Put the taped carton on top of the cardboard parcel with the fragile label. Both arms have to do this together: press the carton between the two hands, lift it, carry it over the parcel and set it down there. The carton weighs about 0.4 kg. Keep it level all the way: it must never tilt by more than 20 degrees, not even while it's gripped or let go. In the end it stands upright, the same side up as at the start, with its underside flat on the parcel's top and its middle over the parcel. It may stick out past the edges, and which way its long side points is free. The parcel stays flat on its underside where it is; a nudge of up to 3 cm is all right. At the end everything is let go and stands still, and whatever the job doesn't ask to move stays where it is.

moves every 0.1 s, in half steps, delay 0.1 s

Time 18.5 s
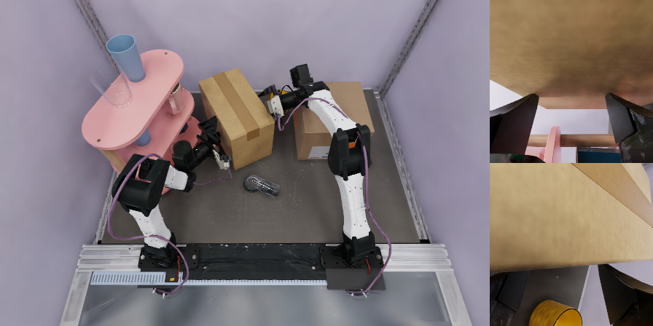C560 R504698419408540499469431565085 L468699402568502573500600498085

R498502496 L503504499
R498504496 L503506499
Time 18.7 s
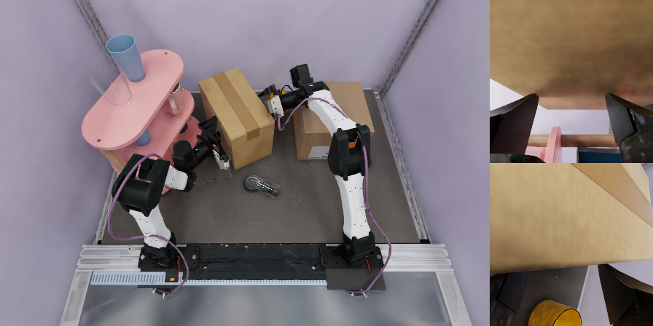C560 R504698420408540499469430565085 L468699402568501573501600498085

R498502496 L501506498
R498504496 L501506498
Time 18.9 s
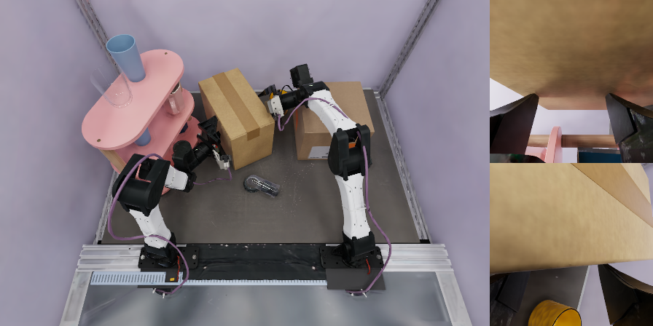C560 R504698420408540499469430565085 L468699402569501573501600498085

R498502496 L500506500
R498502496 L500506500
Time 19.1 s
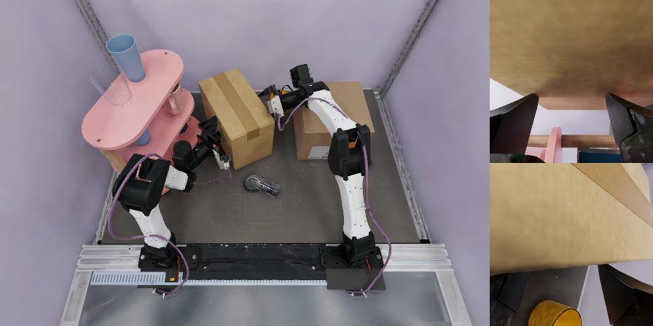C560 R504698420408539499469430565085 L468699402569501573501600498085

R478496476496490507500 L513510494497506501500
R458490455494482513500 L527512489497514501500
R449480450494480516500 L532504488500516500500
R444472444493476517500 L538494487503518499500
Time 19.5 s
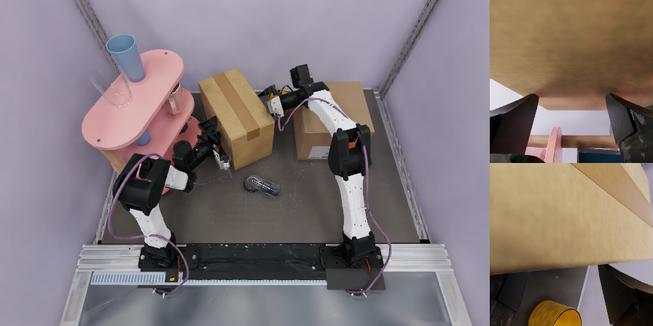C560 R504698419408539499470430564085 L468699402569500573501600499085

R444454444493476517500 L535476483503518499500
R445438442495476518500 L535458483504518501500
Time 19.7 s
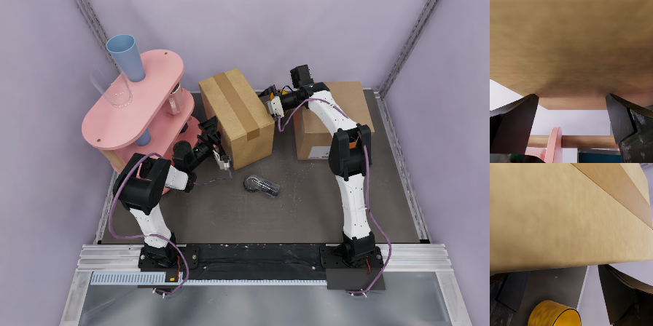C560 R504698419408539499470429564085 L468699402569500573501600499085

R447408436495478518500 L536428478504520501500
R450378431497480519500 L537400474506522499500
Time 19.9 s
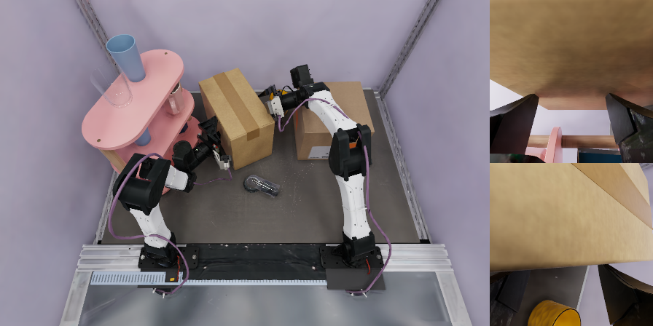C560 R504697419408539499469430564085 L468699402569501572500600499085

R449382432497480519500 L535406475508522498500
R458358426501482520500 L540386472511526498500
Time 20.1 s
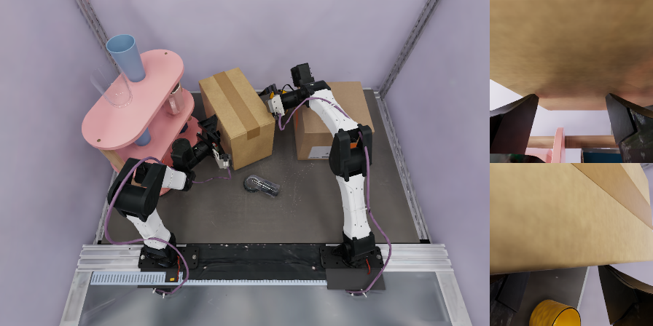C560 R504694418408539499470430565085 L469695401570502572500600497085

R465348422499484519500 L544378469508530498500
R463378425496484517500 L546402470504530501500
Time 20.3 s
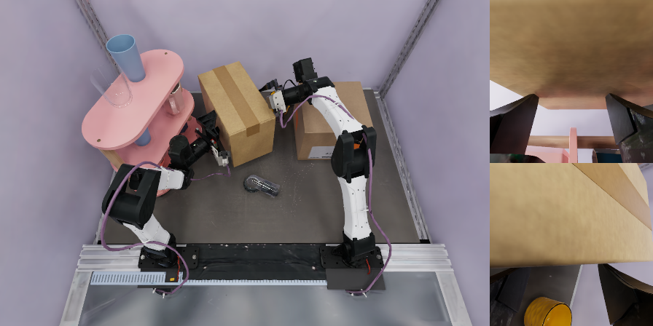C560 R505687417408538501471429564085 L469689401570500571500600499085

R473368422496488517500 L553394463503534499500
R481368416496490517500 L561394459502538501500
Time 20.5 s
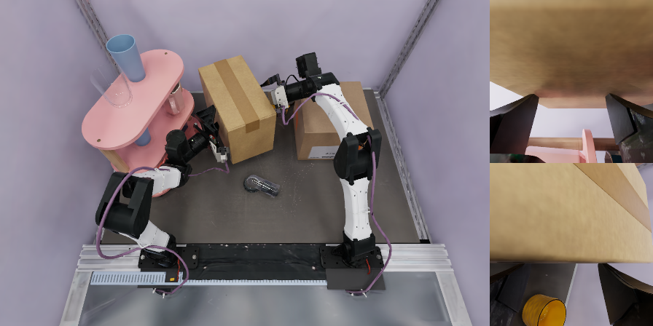C560 R506679415407537502473428564085 L469681400571499570501600501085

R492366411493494514500 L569388454499542502500
R500360406494496513500 L574386446496546502500
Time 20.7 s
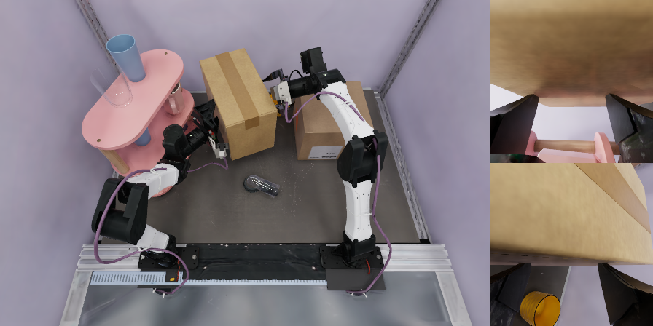C560 R507671413407535505476427564085 L470673400573498568501600503085

R509366407492498512500 L582392444493548503500
R515380412492500509500 L590404444492550504500
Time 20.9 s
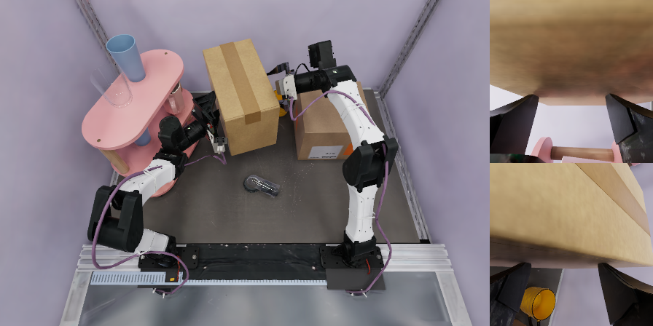C560 R510660409406533509480425563085 L473663399577496564501600505085

R500422431490496508500 L580444452489542505500
R483456446491490506500 L565478457489534505500
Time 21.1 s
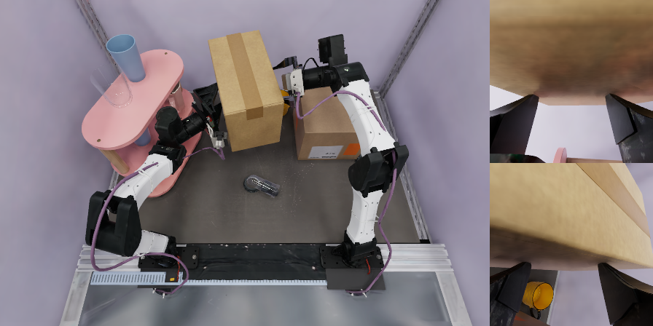C560 R515651405406532514483425564085 L476654398581496558502600505085

R467482456491484506500 L549504458489526505500
R459494464491482506500 L545516460488524504500
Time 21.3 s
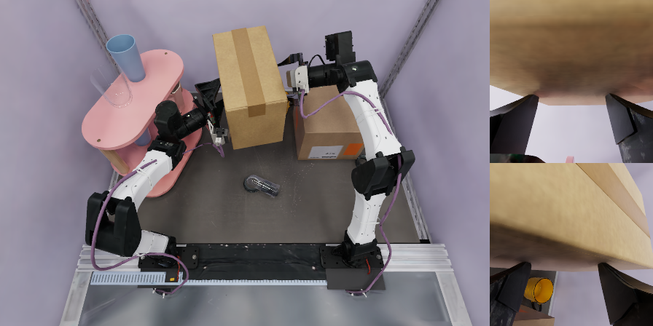C560 R516648403407533516485426565085 L478651397583496556502600505085

R458490465496480507500 L544512462491524503500
R456486469499480509500 L544508462493522503500
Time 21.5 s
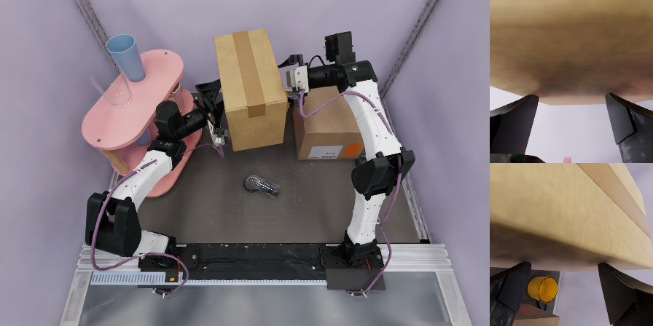C560 R517649403407534515485428567085 L478652397583497556501600503085

R456484469499480509500 L543506464493522503500
R455482470501480510500 L543506464494522501500
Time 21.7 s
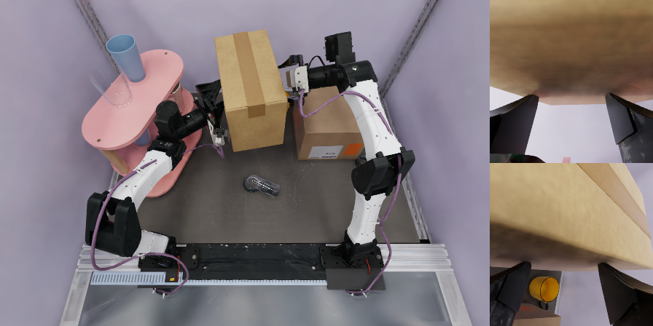C560 R517650403407534515485428568085 L478653397583497556501600503085

R457482471502480508500 L541506463494522501500
R469470467502482508500 L553492463493526503500
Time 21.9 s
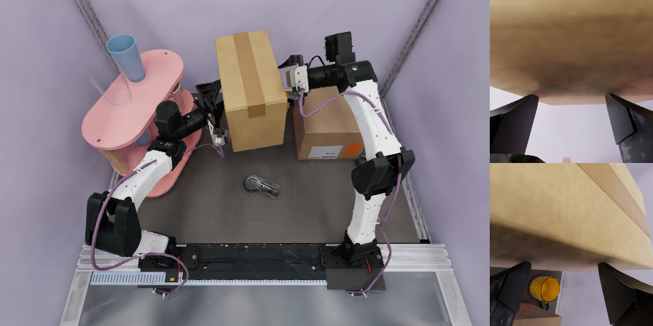C560 R517650403407534515485429568085 L478653397583497555501600503085

R481458463502486508500 L563480463493530503500
R508442459503492509500 L585464463495536504500
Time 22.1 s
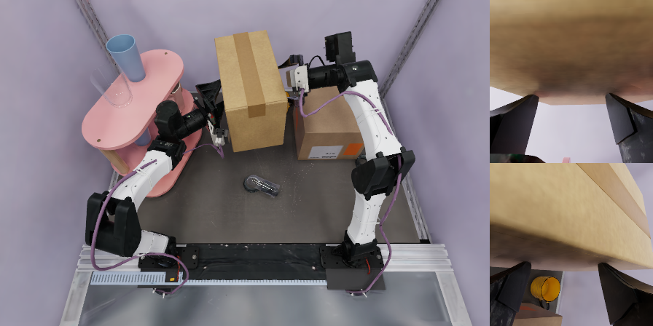C560 R517649402407534515485429569085 L478652397583498555501600503085

R530432458503498509500 L604456466496540502500
R549432455503502509500 L620458471496544502500
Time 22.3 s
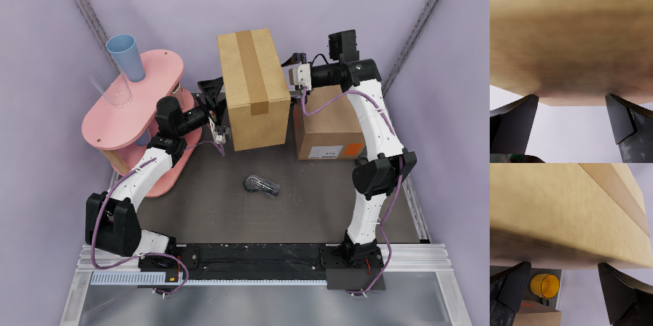C560 R520647402408534518487429569085 L481649397585498553501600501085

R555434457502504508500 L623462474497544501500
R545444460502502508500 L613472474496542502500
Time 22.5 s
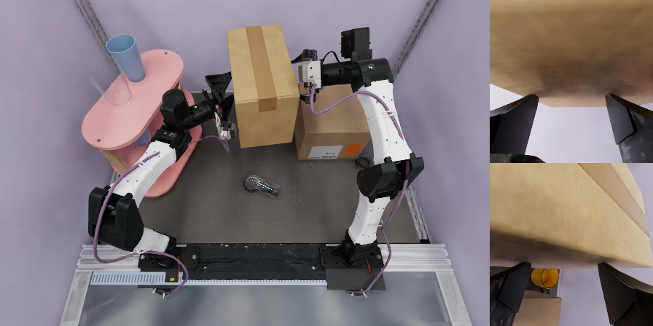C560 R527643401409534523491428569085 L488645397588498547501600502085

R545460468500502507500 L615484475495540504500
R548468474499502509500 L618494477495540504500
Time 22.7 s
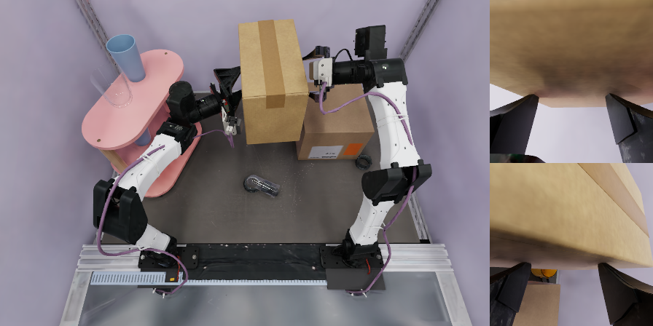C560 R533639400410533528495427569085 L494642398591497542502600503085

R546472478502500508500 L615498478495538504500
R550476478502500508500 L619502476495538504500
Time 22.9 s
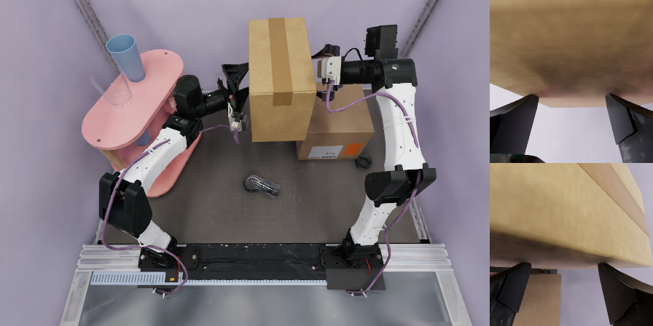C560 R539638399412534533498428569085 L500641400593498537502600502085

R549480480501498510500 L620504474495538504500
R545482482502496511500 L616506474495536504500
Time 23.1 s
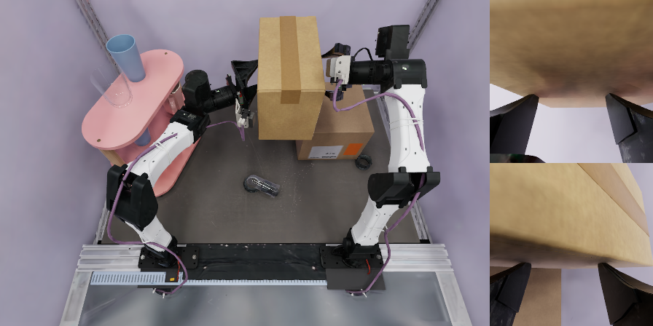C560 R546637399414535538502428569085 L506640402594498533502600502085

R547482483504496512500 L620508474495538504500
R546480485504496512500 L621508472496538502500
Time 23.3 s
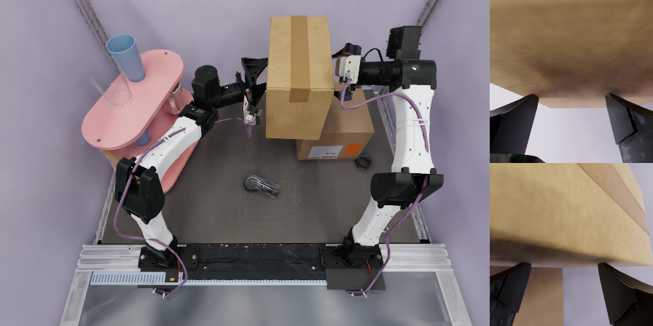C560 R552638399416535541505429570085 L513640404596498529502600501085

R542478484506496513500 L616506469498536503500
R543480485506496513500 L620508467498536503500
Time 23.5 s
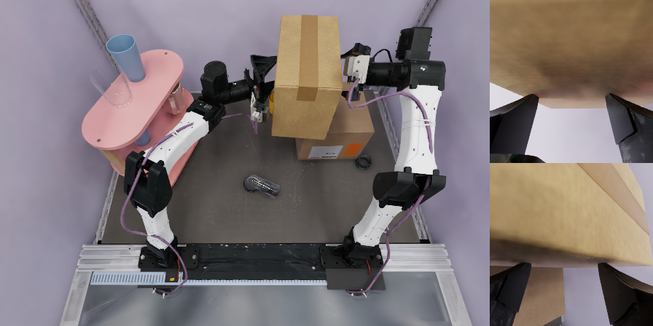C560 R559638400418535545508429570085 L520641406597498524502600501085

R543480485506496513500 L621508465498536503500
R539478488506496513500 L618508463498536503500
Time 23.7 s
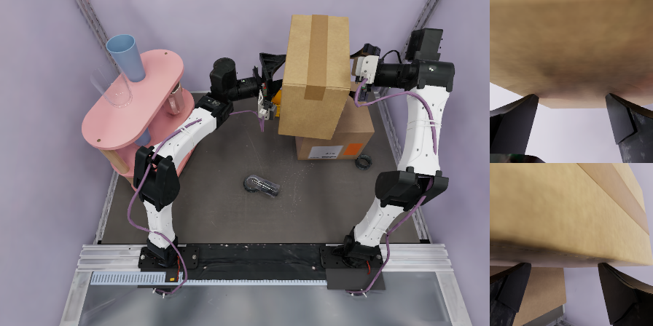C560 R565639400420535548511429569085 L526641407598498520502600501085

R541482489506496513500 L621512462497536505500
R540486493506496513500 L621516462495536504500
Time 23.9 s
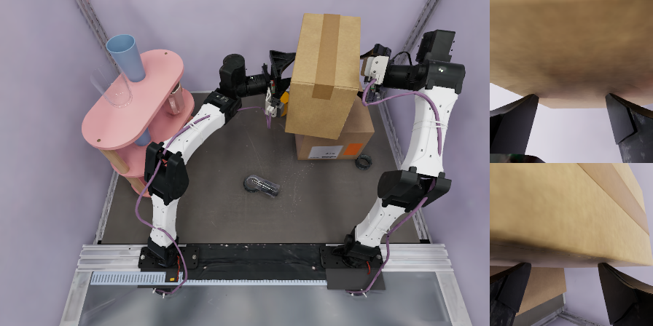C560 R571638399423535552514428568085 L533641409599498515502600502085

R535492497504494515500 L616520462494536506500
R527520503504492515500 L604550459493532507500
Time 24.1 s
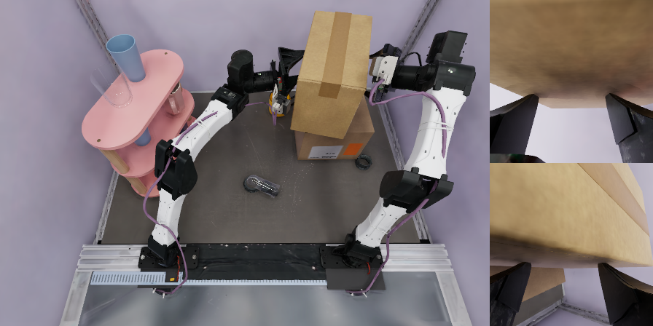C560 R577637399425535556516427567085 L539640410599497510503600503085

R513540506501488517500 L590572454489528509500
R501550506501486517500 L576580450488524511500
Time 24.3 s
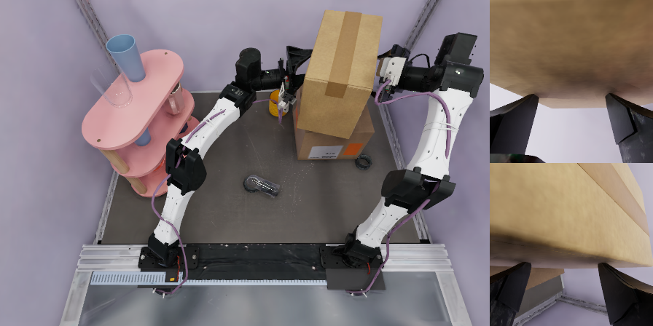C560 R582640399427535558518428567085 L544643412600497506503600504085

R489536502503486514500 L566572448489522509500
R479514498509486511500 L556554444491520506500
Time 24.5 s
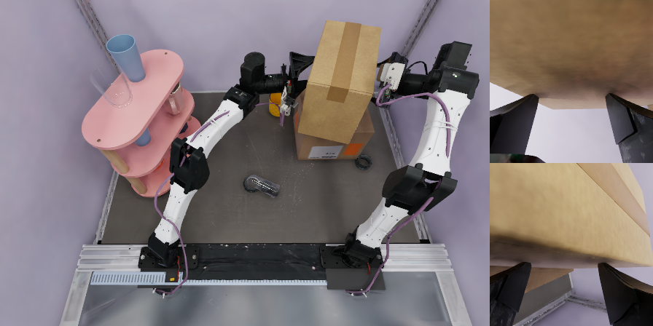C560 R584647400426536557521431570085 L546649413600499505501600501085

R473500494509486511500 L549546441491520506500
R473502494507486512500 L549552441488518507500
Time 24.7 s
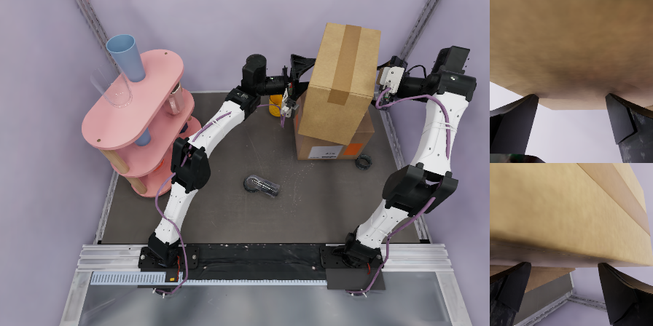C560 R585649400426535558521430569085 L547651413600499504501600502085

R472506496504486512500 L548554443487518508500
R472508496501486513500 L548558443483518511500
